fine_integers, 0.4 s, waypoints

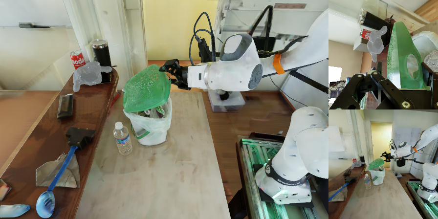R 519 -193 335, 79 -49 -36, -48 -14 -87, 65. Camera 439 406 726, 10 -71 -69, -99 -14 0
51919,-19339,33516,-15042,17868,-15142,6518

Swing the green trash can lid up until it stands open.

51720,-19047,33727,-15124,17802,-15124,6560
